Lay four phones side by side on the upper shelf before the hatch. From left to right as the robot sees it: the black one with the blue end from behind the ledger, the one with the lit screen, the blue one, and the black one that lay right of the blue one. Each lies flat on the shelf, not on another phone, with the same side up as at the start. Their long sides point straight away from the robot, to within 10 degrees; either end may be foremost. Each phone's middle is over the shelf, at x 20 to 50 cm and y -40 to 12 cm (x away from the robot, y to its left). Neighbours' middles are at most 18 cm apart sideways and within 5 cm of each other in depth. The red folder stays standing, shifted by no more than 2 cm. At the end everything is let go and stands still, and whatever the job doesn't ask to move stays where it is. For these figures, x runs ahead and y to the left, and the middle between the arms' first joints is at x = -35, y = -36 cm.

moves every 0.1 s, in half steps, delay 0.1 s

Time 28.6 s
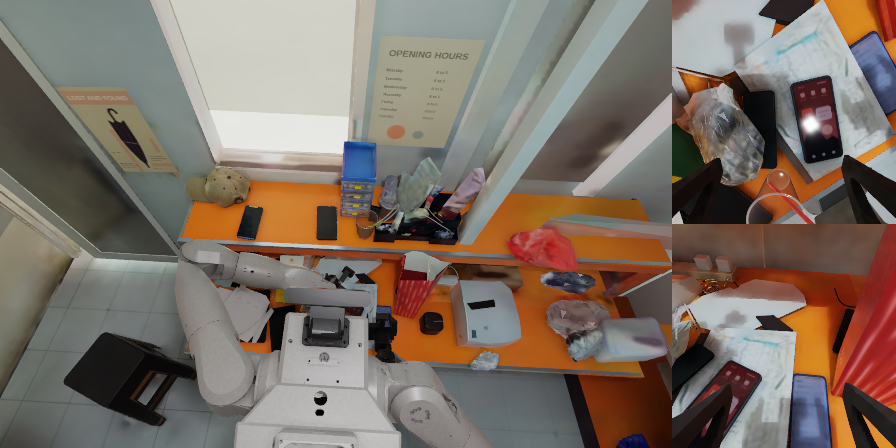C557 R551840354500544590600497501083e612789221 L510833372517596521578499438089e396749365

R517550479496506503493 L521550477497500505500
R520552483498506502493 L522560483497498505500
R523564480498508502500 L524574482497496505500
R519550481496506501500 L519556479
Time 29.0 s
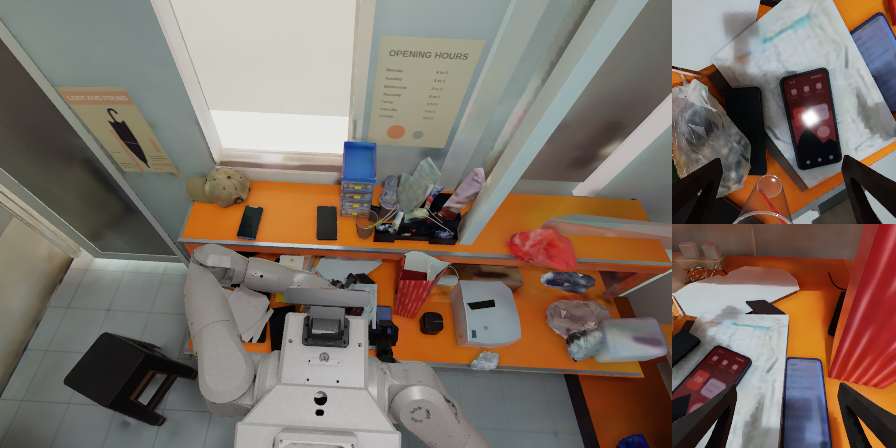C557 R555850352503544590600498497075e610789219 L514844370516597518579499438089e402757365

R514550488498504502490 L524552484500492502500
R513556494501502504490 L528558496504486499500
R521570495498504500495 L535570501508484499500
R516550498 L525552488504490499500
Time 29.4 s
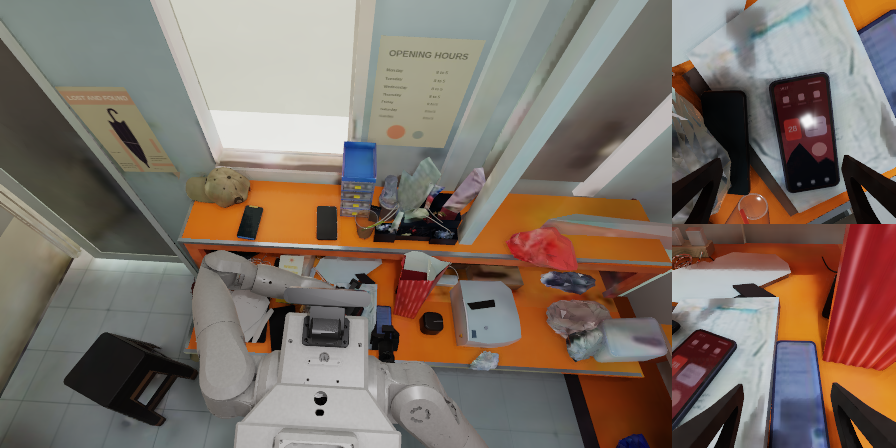C557 R559861350505545589600499495065e608790218 L518855370516596521583499444089e407765363

R508538503500502502484 L525544490504488499500
R505534507500500502484 L523540503508486499500
R509540507500502500491e494514515 L522540509508486499500
R507534505 L520534495504488499500
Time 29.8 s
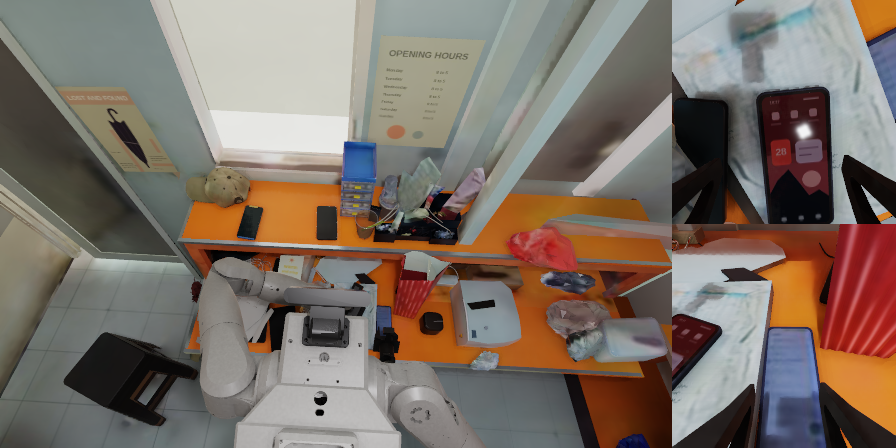C557 R560868350505545589600499494048e606792220 L522864370516595526587499451089e412772361

R505526507 L518526495504490499500
R505518505 L512518498504494501500
R503514504 L506516499
R500512500 L504514497502496502500
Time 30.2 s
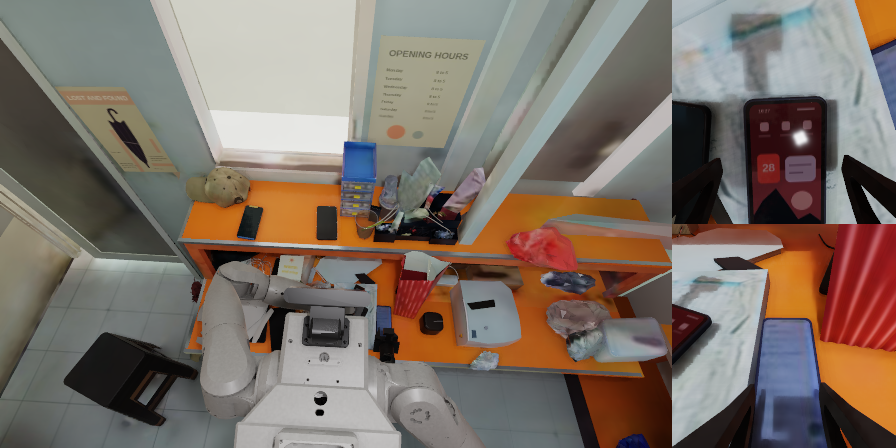C557 R561872351506545589600499494048e605794222 L525868370516595528589499454089e415776359

R500514500 L504516497
R500514500 L503516495
R500514500 L506516497502498502500
R502512500 L506514497
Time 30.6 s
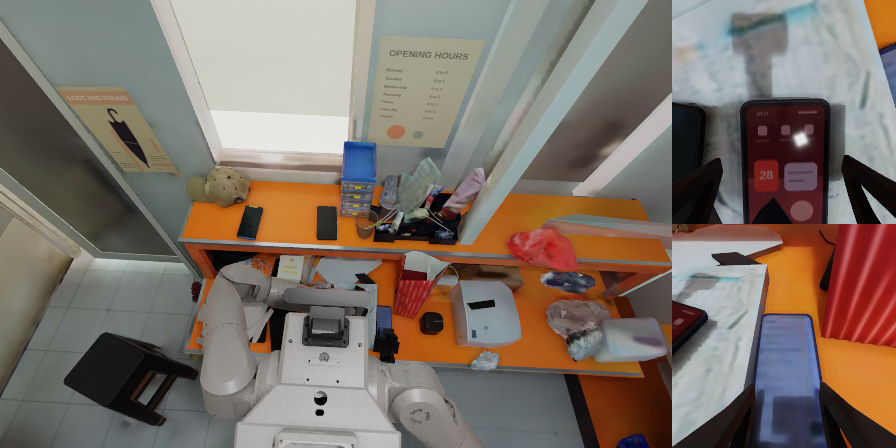C557 R561875352506545589600499494048e604795222 L525870370515594529590499456089e416778359

R500508500 L503508495
L501504496
hold
hold
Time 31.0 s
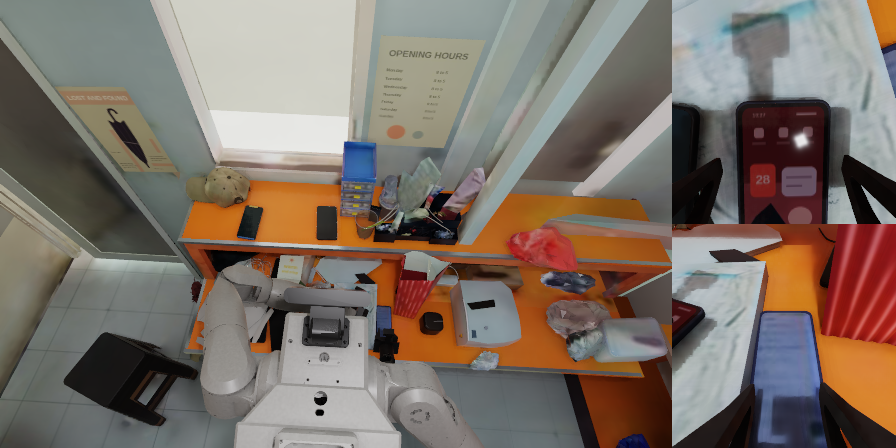C557 R561875352506545589600499494048e604795222 L525872370515594530590499456089e417779358

R497508494
R492514489
R495520491
R497520496
R502520498
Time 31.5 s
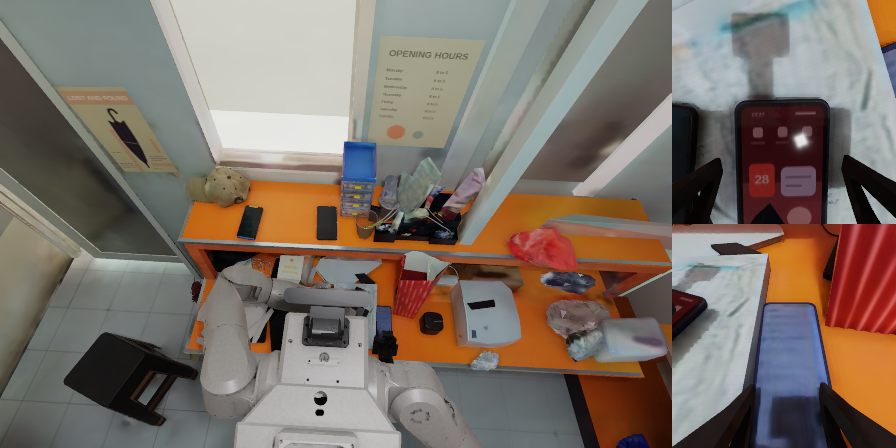C557 R560879350505546589600500494048e603796222 L525872370515594530590499456089e417779358

R502518498
R503512492
R502508488
R513506480
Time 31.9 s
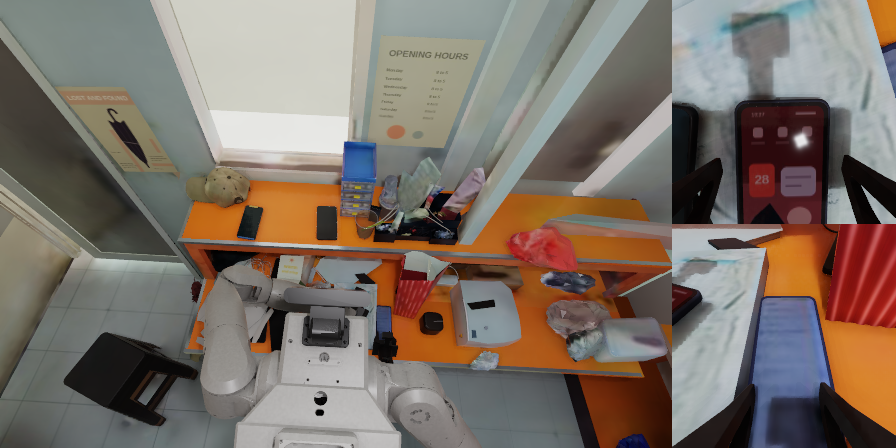C557 R560880350506544589600500493048e602796222 L525872370515594530590499456089e417779358

R527506474
R540506470
R553506472
R542506482
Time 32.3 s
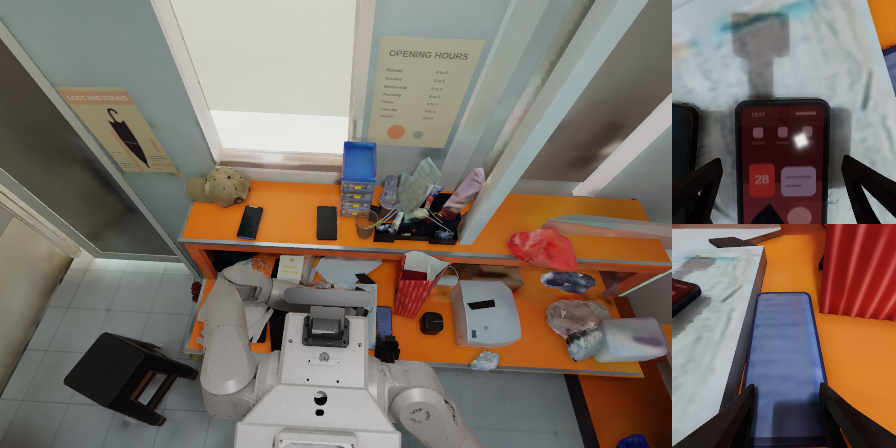C557 R565880346505544590600501494048e604794220 L525872370515594530590499456089e417779358

R530506486
R527504490
R519492489
R509480491
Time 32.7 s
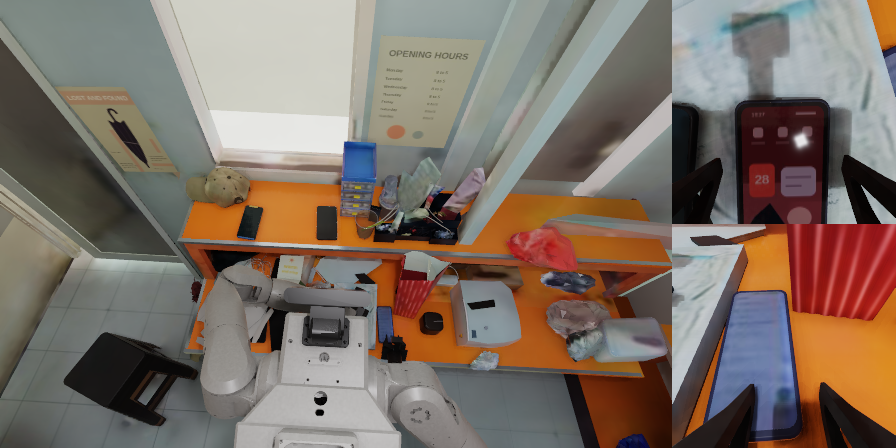C557 R570880345505544589600500494048e608791220 L525872370515594530590499456089e417779358

R493472495
R482468503
R486482500500500500540
R495494497500500500540
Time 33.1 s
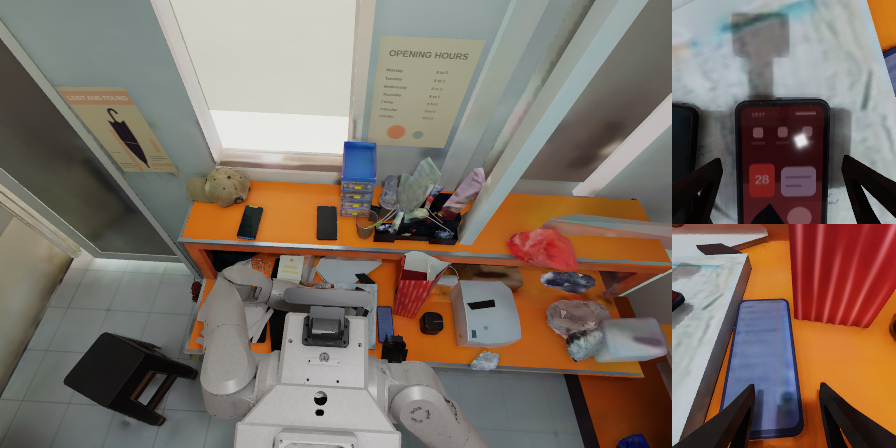C557 R568874346505544590600501494062e609789219 L525872370515594530590499456089e417779358

R503504493498502500528
R503504493498502500508
R501502496
R501502496
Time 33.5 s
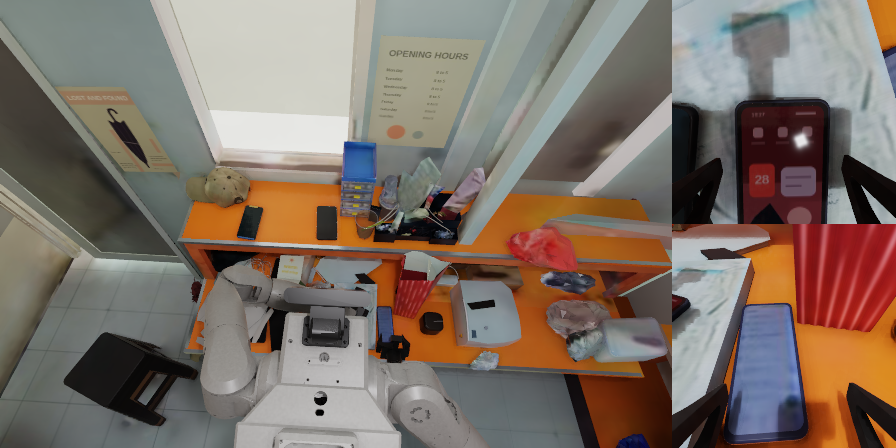C557 R568875345505544589600501494089e609789219 L525872370515594530590499456089e417779358

R501502496
R501502496
R501502496
hold
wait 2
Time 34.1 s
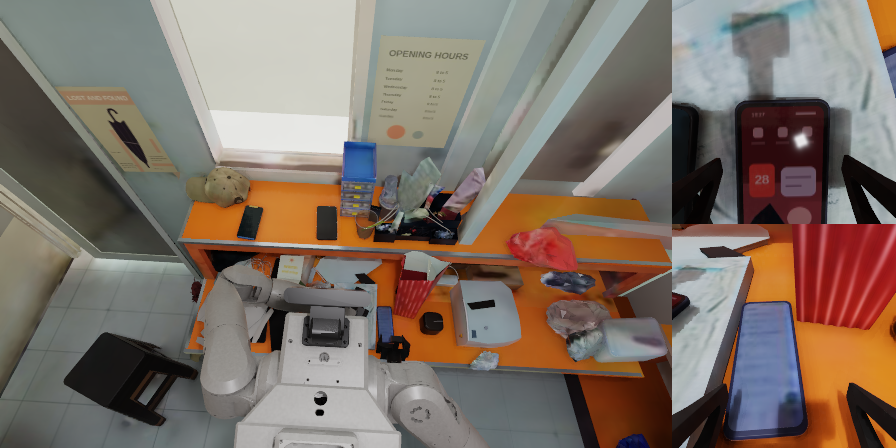C557 R568875345505545589600501494089e609789219 L525872370515594530590499456089e417779358

hold
R490504512500492500460
R479508525500486500460
R479510535500490498470
R481508539502496498491
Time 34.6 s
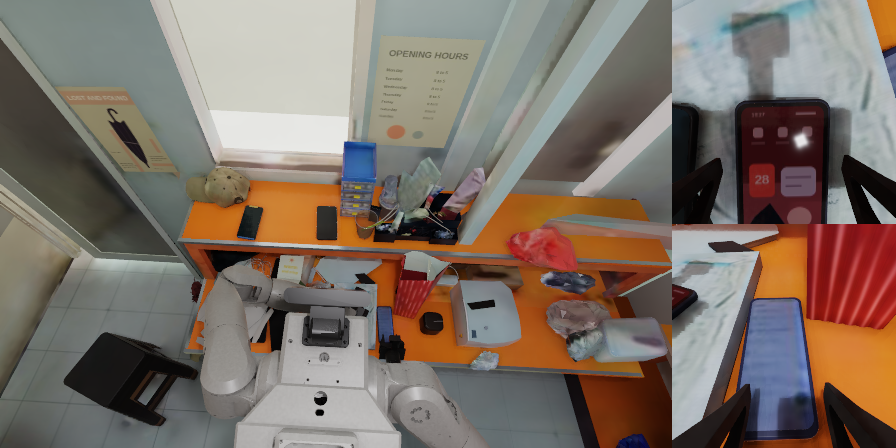C557 R565877347500546589600501499044e609791221 L525872370515594530590499456089e417779358

R490510528
R494514513
R497516505
R498516500
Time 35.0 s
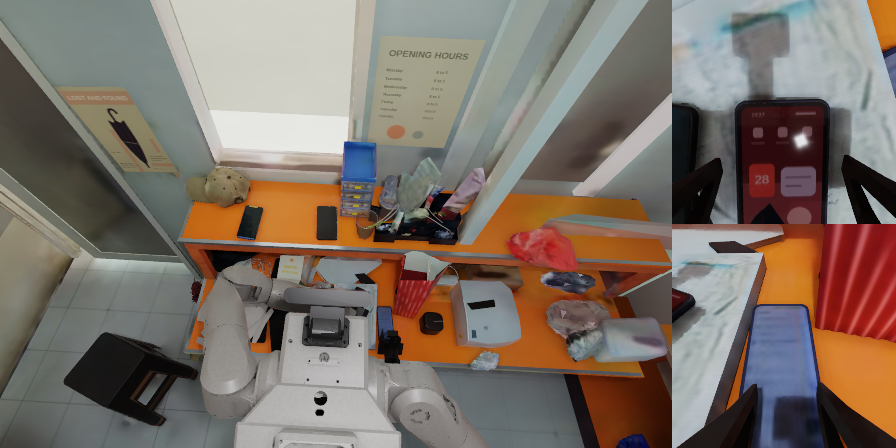C557 R565880350501546589600500499044e607794223 L525872370515594530590499456089e417779358

R498514500
R498514500
R500514484
R500514470
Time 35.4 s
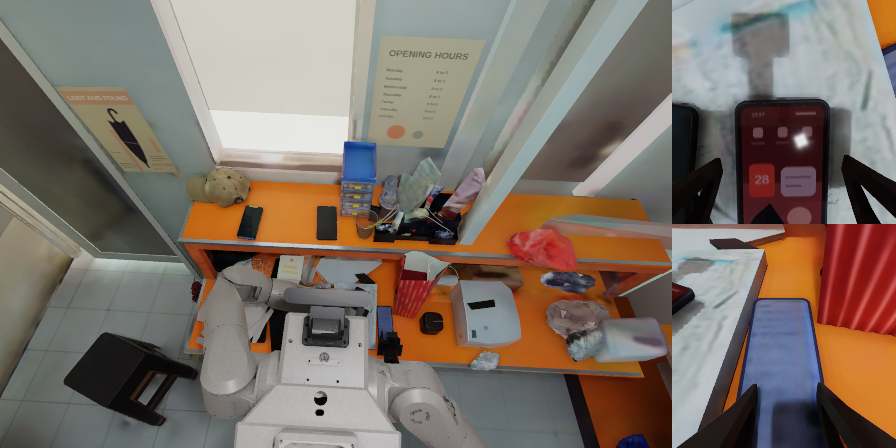C557 R564880350501543590600500499044e607794223 L525872370515594530590499456089e417779358

R504512455
R506512445
R512512446
R521514452
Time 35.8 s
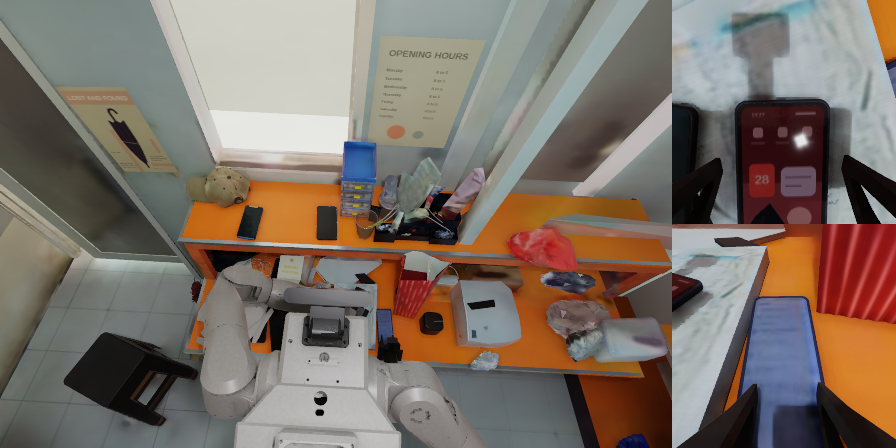C557 R564881343500543590600501499044e607792220 L525872370515594530590499456089e417779358

R521514467
R521512477
R514500484
R508488489
